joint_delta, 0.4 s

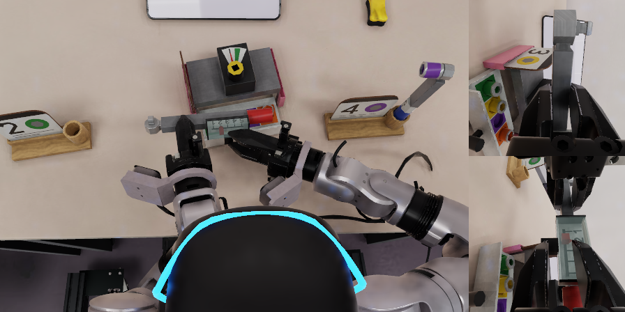R joints -37 -65 49 -30 -13 -8 2, 253 6 143, 39 91 -13, 33 -1 94, 18. L joints -17 3 -41 -42 -42 -33 83, 277 86 149, 93 17 -32, 33 -1 95, 14. Camera 62 15 671, 30 -1 -95, -4 -100 0

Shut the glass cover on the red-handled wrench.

R499502503496494501496501 L500500500500500500500486
